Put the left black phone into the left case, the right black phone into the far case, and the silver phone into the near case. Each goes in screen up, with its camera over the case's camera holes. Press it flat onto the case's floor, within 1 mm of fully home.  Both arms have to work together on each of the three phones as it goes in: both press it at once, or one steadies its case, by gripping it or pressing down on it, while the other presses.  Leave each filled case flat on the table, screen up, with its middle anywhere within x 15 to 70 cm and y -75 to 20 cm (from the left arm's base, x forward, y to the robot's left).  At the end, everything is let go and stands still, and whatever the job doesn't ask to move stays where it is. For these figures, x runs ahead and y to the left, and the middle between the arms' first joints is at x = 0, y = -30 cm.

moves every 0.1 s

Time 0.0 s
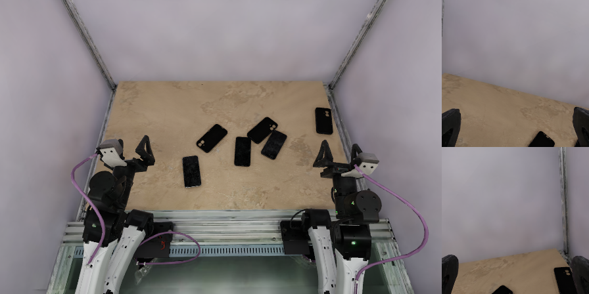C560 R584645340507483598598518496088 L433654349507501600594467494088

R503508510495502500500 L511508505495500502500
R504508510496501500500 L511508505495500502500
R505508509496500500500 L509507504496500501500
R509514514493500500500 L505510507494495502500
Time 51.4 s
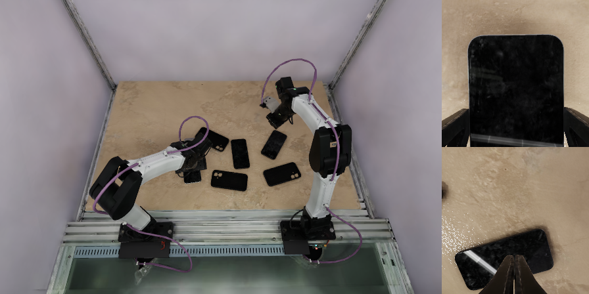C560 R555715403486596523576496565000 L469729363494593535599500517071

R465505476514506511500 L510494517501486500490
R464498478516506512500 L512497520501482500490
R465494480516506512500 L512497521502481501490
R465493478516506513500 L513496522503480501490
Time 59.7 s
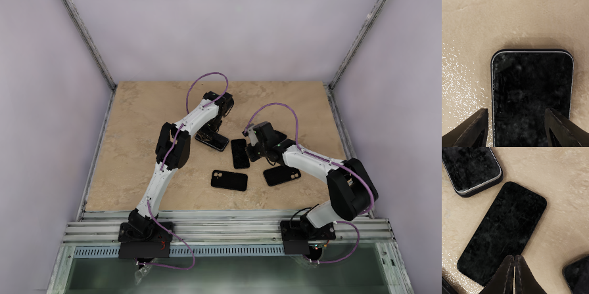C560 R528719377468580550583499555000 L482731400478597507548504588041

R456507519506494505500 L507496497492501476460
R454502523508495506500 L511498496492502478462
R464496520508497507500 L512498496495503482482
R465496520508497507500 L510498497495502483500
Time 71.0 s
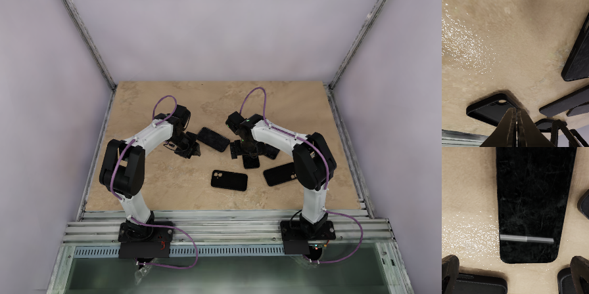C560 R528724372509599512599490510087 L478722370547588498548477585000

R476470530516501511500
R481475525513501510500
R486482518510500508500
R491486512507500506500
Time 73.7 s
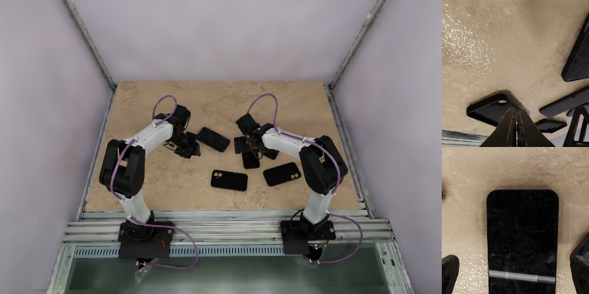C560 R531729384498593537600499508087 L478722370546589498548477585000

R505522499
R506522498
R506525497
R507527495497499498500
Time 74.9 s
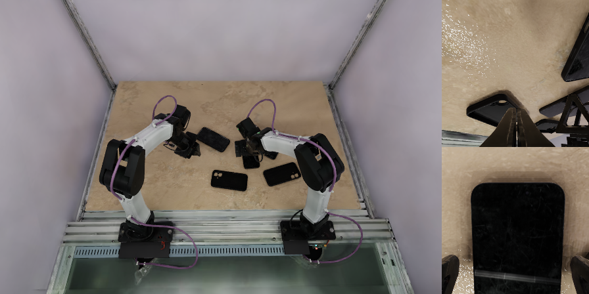C560 R532735384499593536600498508087 L478722370546589498548477585000

R501504499
R498500501
R498499500
hold
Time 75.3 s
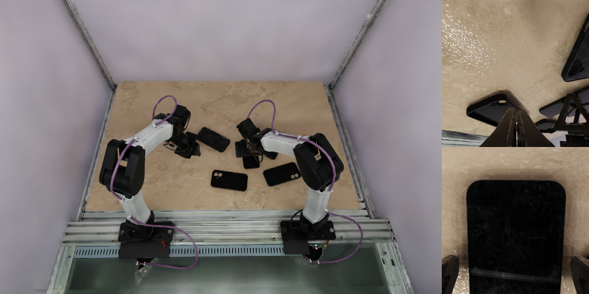C560 R532736383499593536600498509087 L478722370546589498548477585000

hold
hold
R499499499500500500475
R499499499500500500475
R499499499500500500482
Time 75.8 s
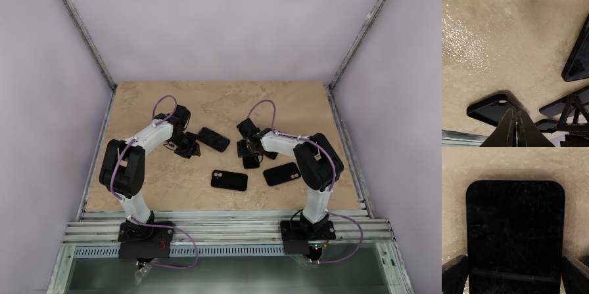C560 R532736383499593536600498509071 L478722370546589498548477585000

R499499499500501500491
R500499500500501500491
R500499500500501500491
R501488500 L499496488503501500500
R500477500 L498492477506503500500
R500470500 L498490464510505501500
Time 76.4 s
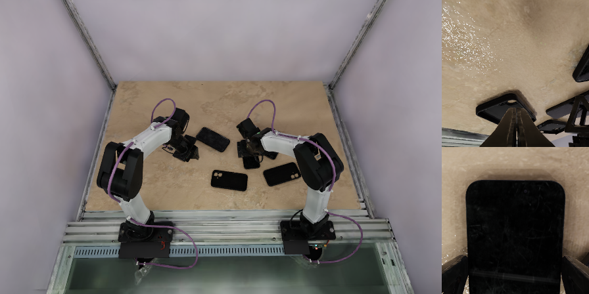C560 R532736383499594535600497509071 L476723366545589497548478585000

R499462501 L501484462516506500500
R497459505503501502490 L504486468517507500500
R494460504504497503490 L504495469516506500500
R492465501504493504490 L503503471516505501500
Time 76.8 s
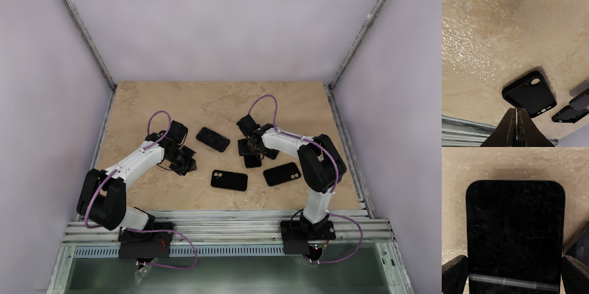C560 R533731382501595532599495510071 L475719351545589506555468577000

R491471498504491503490 L503508472514505501500
R487475493504484503490 L504504485511503500500
R484477488504478503490 L505498502509500499500
R481481481503472503490 L506498511506499499500
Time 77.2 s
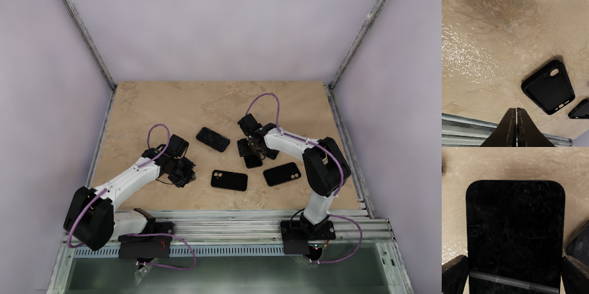C560 R532728380497595533598497518071 L474721343543589511558463572000

R479486477502469502490 L506499509504499499500
R478488478502468503490 L506500507503499499500
R477489479503468503490 L506500506503499499500
R477489479503468504490 L505500505
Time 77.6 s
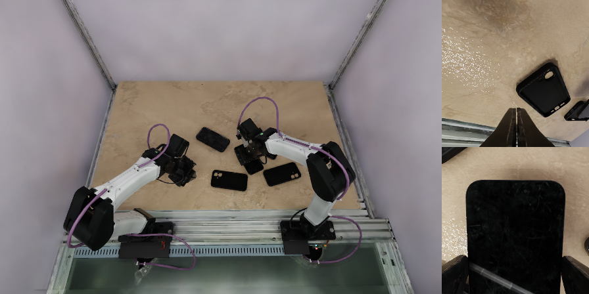C560 R528728372489596527588497547071 L475720345544589514557461572000

R477488479504468504490 L504501503
R476487480504467505490 L502502501
R476487479504467505490 L500502500
R476488479504467505490
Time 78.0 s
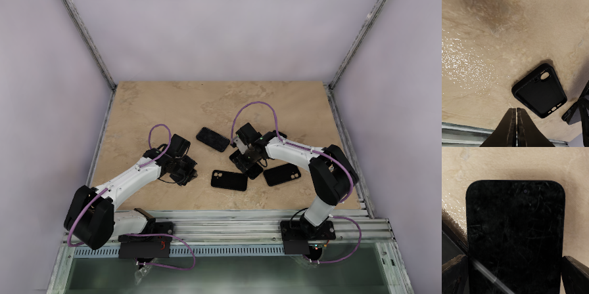C560 R525728366482596523574498567071 L476720346544589515557460572000

R476488478503467505490
R476488477503467505490
R476488476503467505490
R478489475502467504490
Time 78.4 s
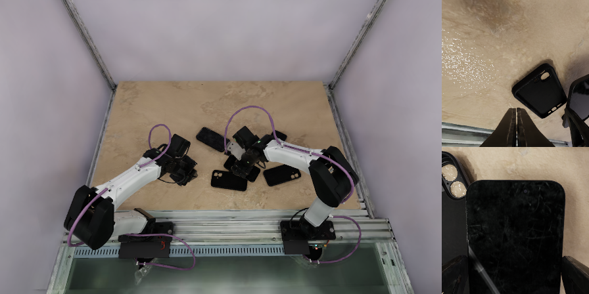C560 R520728360475595517553499585071 L476720346544589515557460572000

R480489475502469504490
R485489479501475504490
R487493485501483504490
R489496490501489504490
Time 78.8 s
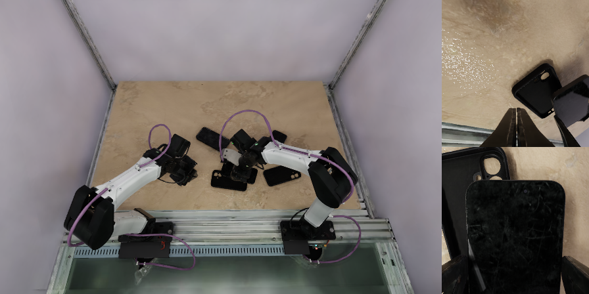C560 R516728355472595510531499595071 L476720346544589515557460572000

R490496493501493504490
R490499494500495504490
R488500495501496504490
R488501496501496504490
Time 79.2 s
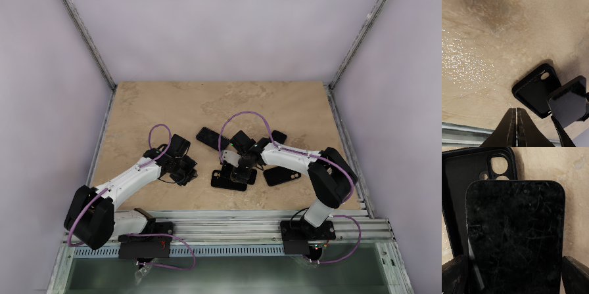C560 R516728354471595510529499596071 L476720346544589515557460572000

R487503496500497504490
R488504497500497504490
R489503498500498503490
R491502497500498503490
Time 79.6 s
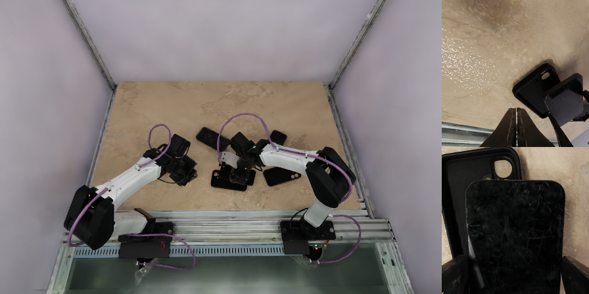C560 R515730353471595510527498596071 L476720346544589515557460572000

R491499497500498503490
R492499498500499503490
R493499498500499503490
R493499498500499503490
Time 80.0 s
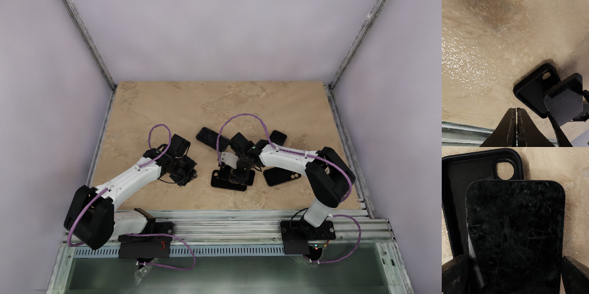C560 R514730353470595510527498596071 L476721346544589515557460572000

R493499498500499503490
R495499498
R497499499
hold
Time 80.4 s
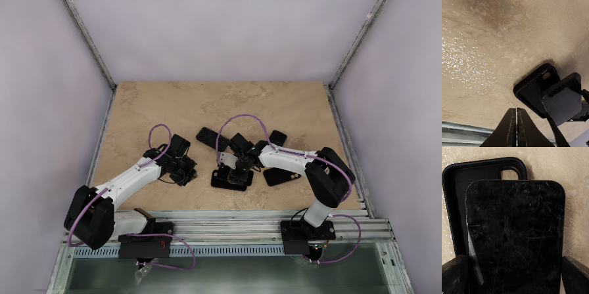C560 R513730353468594510526499597071 L476721346544589515557460572000

hold
hold
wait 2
R497501497500498500490
R492502495500495500490
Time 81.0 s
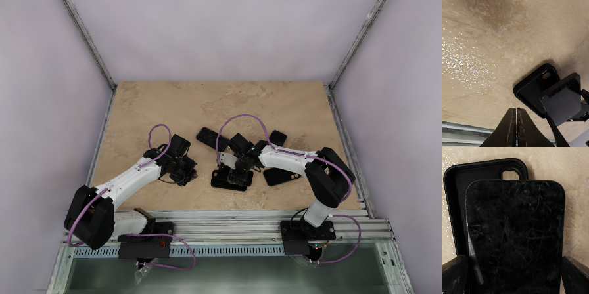C560 R512730353468594510526499597071 L476721346544589515557460572000

R489503493500493500490
R487504492500492500490
R489503496500493500490
R489500498501494500490
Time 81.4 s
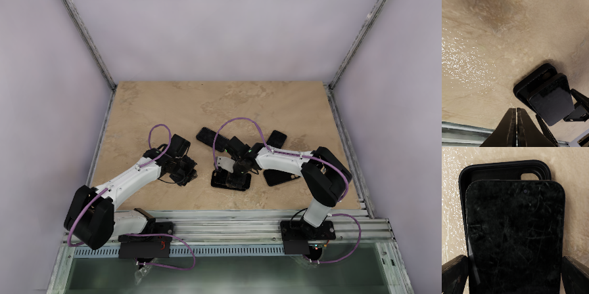C560 R510732349469595506522501598071 L476721346544589515557460572000

R488499500502494501490
R488497501502494501490
R487496502503494502490
R487497502502494502490
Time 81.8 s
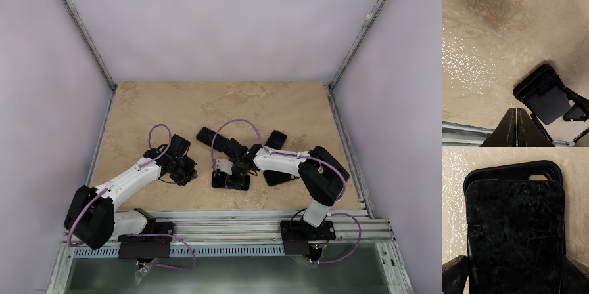C560 R509733348469595504519501598071 L476721346544589515557460572000

R488496503503495502490
R489495504503495502490
R490493505503496502490
R490493505503496502490
R490494505503496502490
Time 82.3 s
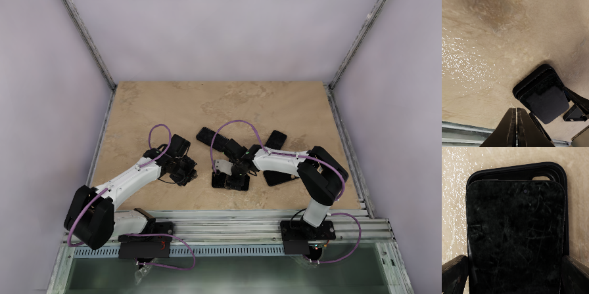C560 R509734347469595504517501599071 L476721346544589514557460572000

R490493505503496502490
R491494505502497502490
R495495504
R498497503
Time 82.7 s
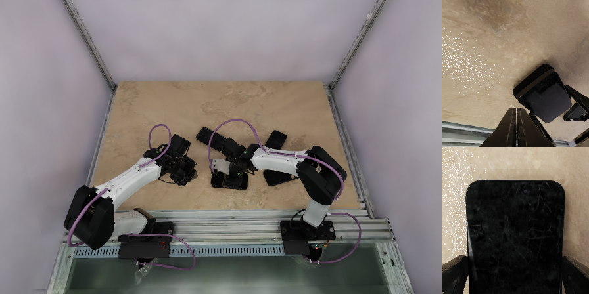C560 R506732348467594505514499599071 L476721346544589514557460572000

hold
hold
hold
hold
hold
R502501501
R502501500
R502502500
R502502500
R502502500
R502501500
R502501500
R502501500
R502501500
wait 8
R501501499500500499514
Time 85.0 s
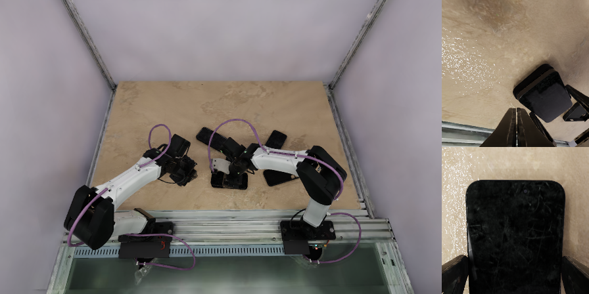C560 R506732349467594505514500599071 L476721346544589514557460572000

R501501499500500499511
R501501499500500499510
hold
hold
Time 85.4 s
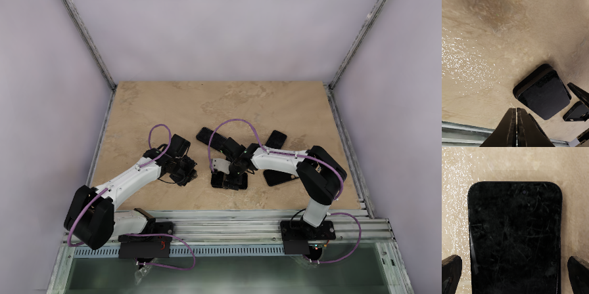C560 R506732349467594505514500599082 L476721346544589514557460572000

hold
R501490499
R501480500
R501477500
R498475503
R504481502502500508500
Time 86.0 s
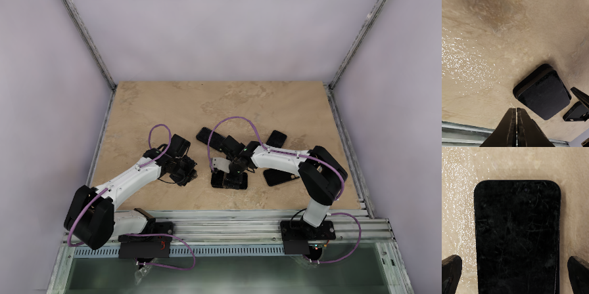C560 R506729348469595503514501599082 L476721346544589514557460572000

R511487501503500513500
R516493499503500519460 L513503502500503499500
R516496500504500521460 L526507505500505500500
R508495502505499522460 L539511508500507499500
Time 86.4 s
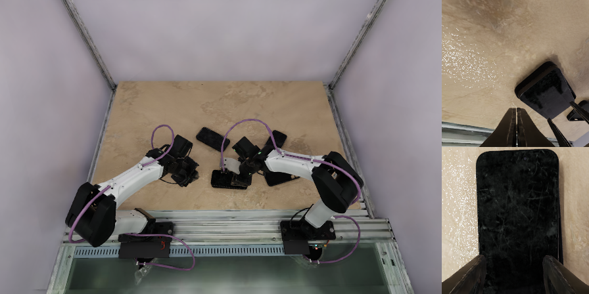C560 R513730347460591504516503599044 L477722345543589512559461571000

R502493503506497522460 L548510513501507499500
R499492504506497521461 L550504520504505497500
R496491504505497516479 L545507522505503496500
R493490504504497512500 L536512521505501496500
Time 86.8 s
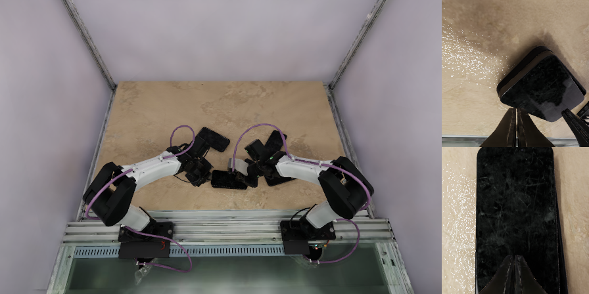C560 R517731347446584506516503599000 L490728346543590505568464564000

R491489503504497508500 L524512517505499497500
R493497502503498506500 L516510515505498497500
R495504501503499505500 L511508513505498497500
R497509500502499504500 L507511511504497498500
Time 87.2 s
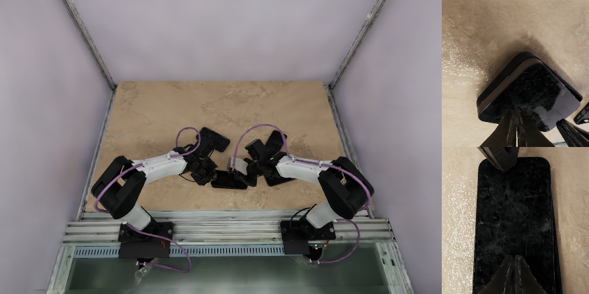C560 R516730348442581507514502599000 L495731349546589507567460562000

R497512500501499503500 L504516507502497500500
R497510501 L501515504501497500500
R497508501 L501512504
R498508499 L500511503
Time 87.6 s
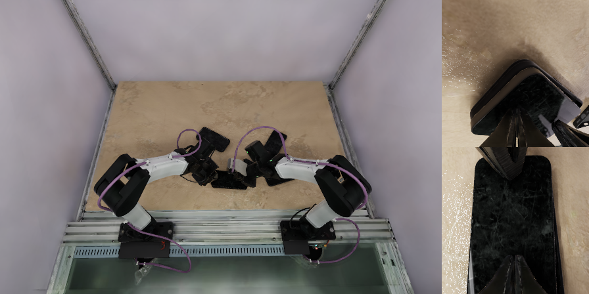C560 R515732348441580508514501599000 L496734350547588508567458562000

R500511498 L499513502500497501500
R501514498 L498516501499497502500
R502517497 L497518500499497503500
R504520496 L496520499498497503500
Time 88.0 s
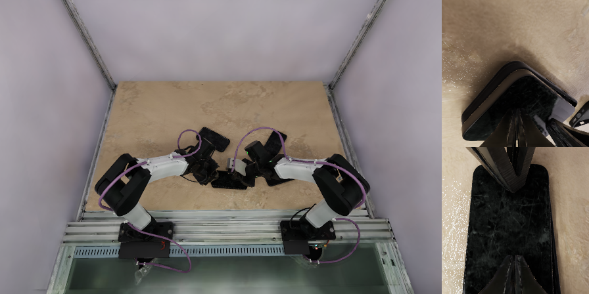C560 R513732349438578509513500599000 L497734351550586510566455561000

R506519495498500498500 L494520498498497504500
R508519494497501496500 L492520497497497505500
R510519493497501495500 L491520495497497506500
R511520492497501494500 L490520495496497506500
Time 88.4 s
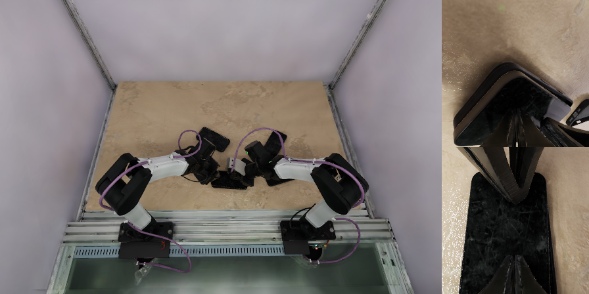C560 R512732350436576509513499599000 L498734351551585511565454560000

R511520492496501494500 L489520495496497506500
R511520492496501494500 L489520494496497507500
R511519493496501494500 L489519494496497507500
R511518491496501493500 L488519493496497507500
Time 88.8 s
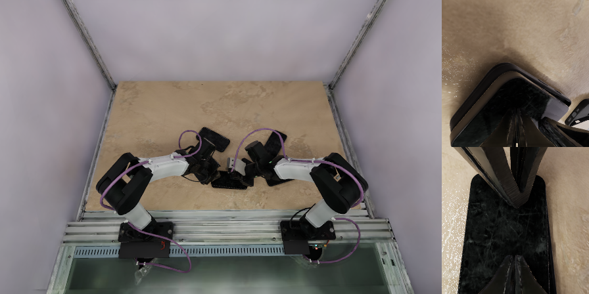C560 R512733350434575509512499599000 L499734352552585511565453560000

R512518492496502493500 L488519493496497507500
R513518492496502492500 L488519493496497507500
R513518492496502492500 L488519493496497507500
R512518492496502492500 L488519493496497507500
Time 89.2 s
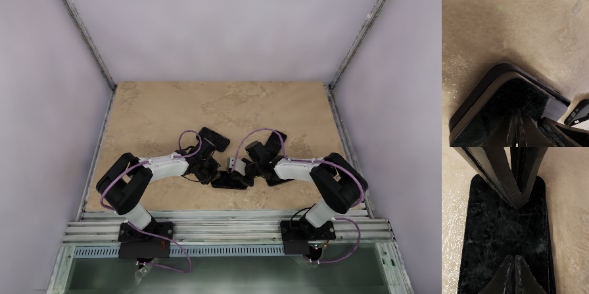C560 R512733350434575509512499599000 L499734352552585511564453560000

R512518493496502492500 L488519492495497507500
R512518493496502492500 L487519492495498508500
R512518492496502492500 L487519492495498508500
R512518493496502492500 L487519492495498508500
R500500500500500500500 L500500500500500500500
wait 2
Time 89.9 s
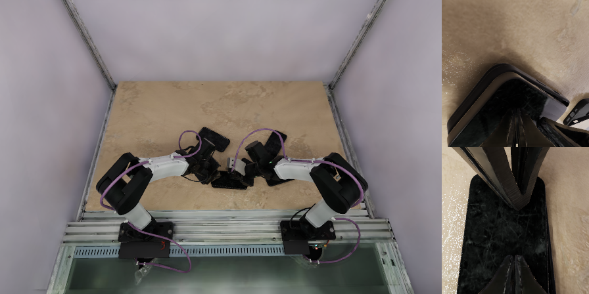C560 R512732350434575509512499599000 L499734352552584511564452560000

R502502500 L498502500
R502502500 L498501500
R501503500 L498503500
R501505499 L498504500
R501506500 L499505500
R502507500 L498506500
R502507499 L498507500
R503506498 L498507499
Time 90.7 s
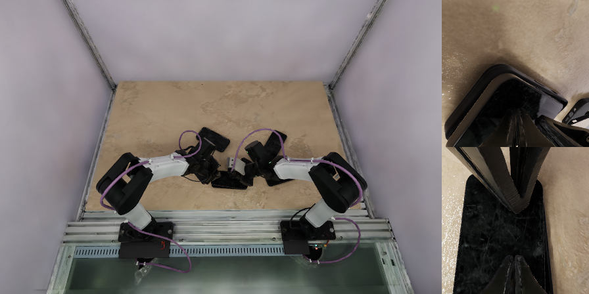C560 R511733351433574510512498599000 L499734352553584512564451560000

R503506498 L497507499
R503506497 L497506499
R503505497 L497505499
R503505497 L497505499
R503505497 L497505499
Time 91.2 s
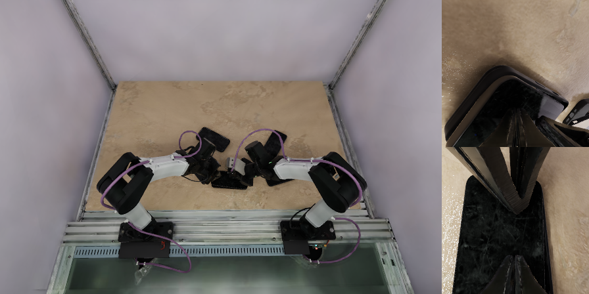C560 R511733351433574510512498599000 L499734352553584512564451560000

R503505497 L497505499
R503505497 L497504498
R503505497 L498504498
R503505497 L497504497
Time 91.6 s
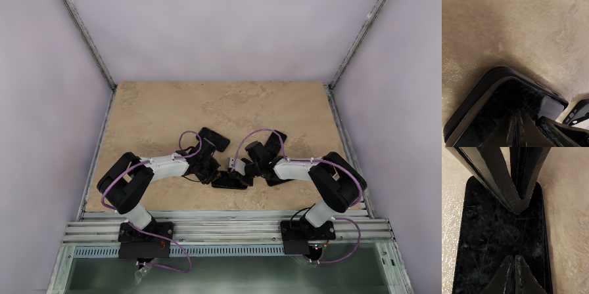C560 R511733351433574510513498599000 L499734352553584512563451560000

R503504497 L497503498
R503504497 L497503498
R503504497 L497503498
R503504497 L498503497
R503504497 L498503497
R503504497 L497503497
R503504497 L497503498
R503504497 L497503498
R503504497 L498502498
R503504497 L498502499
R503504497 L498502499
R503504497 L498502499
R503504497 L499502499
R503504497 L499502499
R503504497 L498502499
R503504497 L498502499
R503504497 L498502499
R502504497 L499502499
R503504497 L499502499
R502493497 L499502499
R502483497 L498502499
R502478498 L498502499
R501474499 L498502499
R510462498500501497500 L498501499
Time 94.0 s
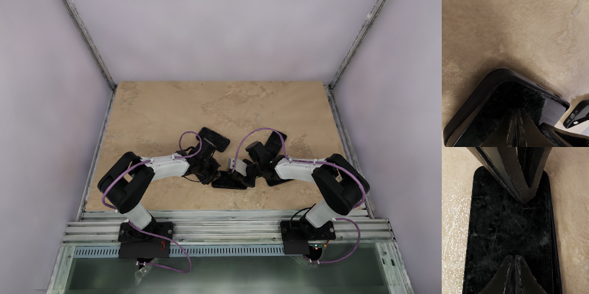C560 R514733348438578507513501599000 L499735352553584512563451560000

R519450497500502494500 L498500499
R522454498502502494540
R517462502504501497540
R514478502504501498540
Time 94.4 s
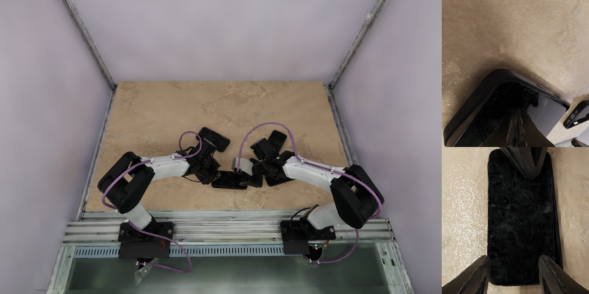C560 R521726345445584507515502599037 L499735352553584512563451560000

R509487503503500499540
R505485505504500501540
R502484507505500503530
R501483507506500504510 L499500499
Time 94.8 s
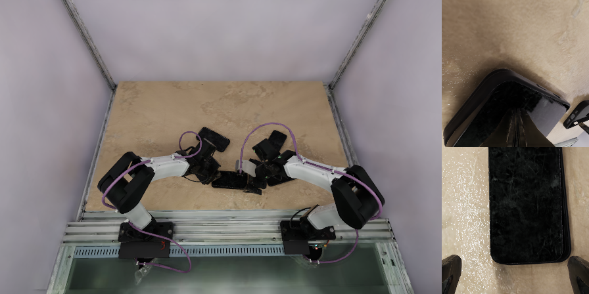C560 R526728344452588504516504599083 L499735352553584512563451560000

R500483507506500504500
R500483506506500504500
R497483508506500505500
R495482508506500506500
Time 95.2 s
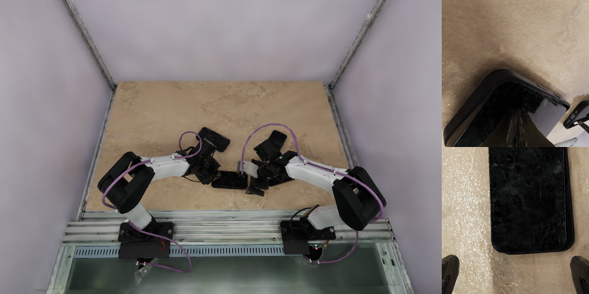C560 R528729343455589504517504598087 L499735352553584512563451560000

R493481509507500506500
R492480510507500507500
R491480510507500507500
R490480510506500507500
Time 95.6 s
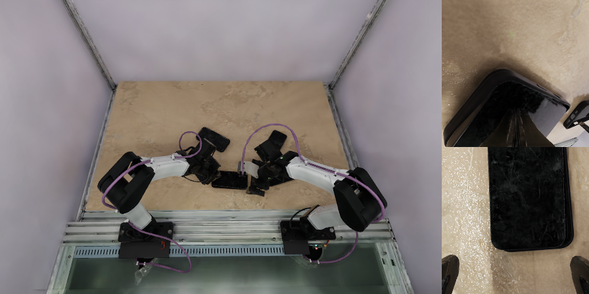C560 R529728343455589505517503598087 L499735352553584512563451560000

R491482509506500507500
R491486508504500506500
R492490507503499505500
R493493505502499504500
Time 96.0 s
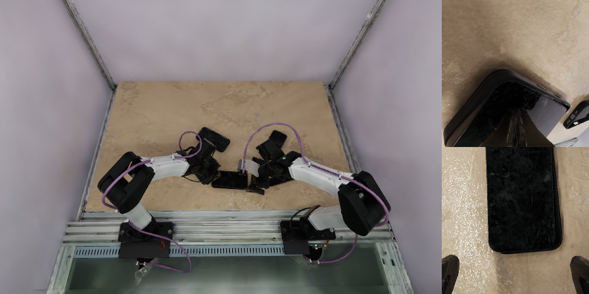C560 R528726344452587508517500598087 L499735352553584512564451560000

R494494504501499503500
R495495503
R496496503
R498499502
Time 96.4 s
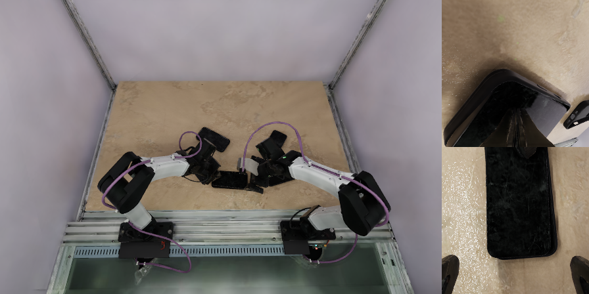C560 R527724345449586509517500599087 L499735352553584512564451560000

hold
R501502499
R501502499
R501502499
R501502499
R501502499
R501502499
hold
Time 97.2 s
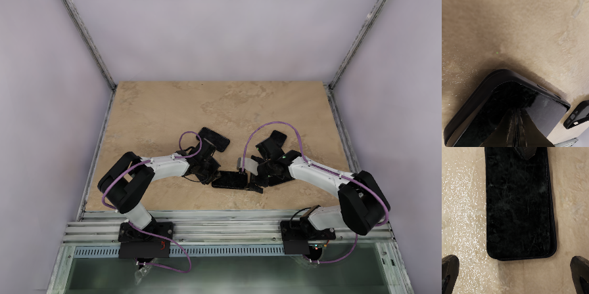C560 R526724345449586509516500599087 L499735352553584512564451560000

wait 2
R493505504500498499500
R485509509500495499500
R485508509500495500500
R485508509501496501500
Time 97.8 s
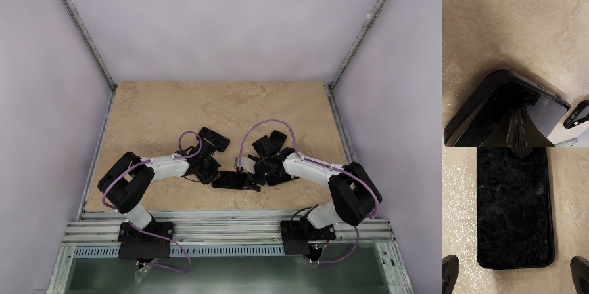C560 R525728348451587506515502599087 L499735352553584512564451560000

R487507505502496502500
R488509503502496502500
R490511502502497502500
R493509501502497502500
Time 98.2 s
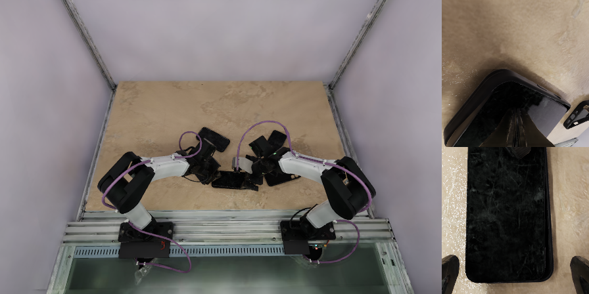C560 R523731349451587505513501599087 L499735352553584512564451560000

R495508499502498502500
R497510496
R499513494
R500515492
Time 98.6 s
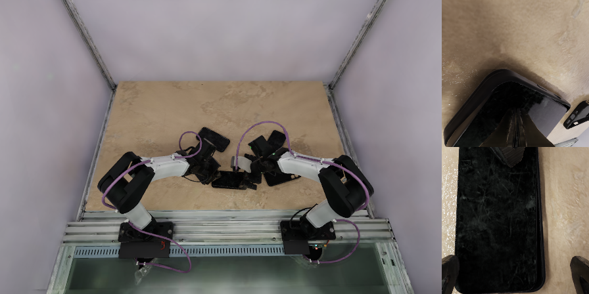C560 R521731351450586508513499599087 L499735352553584512564451560000

R501516491
R501513491
R503513490
R504513490
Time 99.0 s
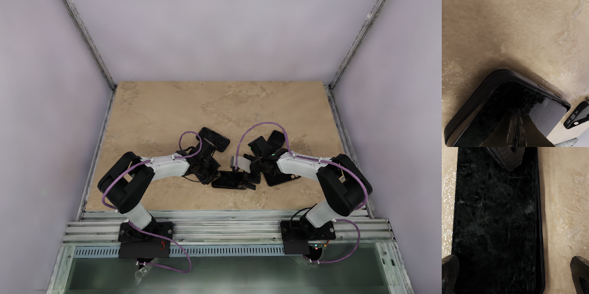C560 R520732351448585508512499599087 L499735352553584512564452560000

R505513490498499498500
R505513489498499497500
R506513489498499497500
R506512490498499497500
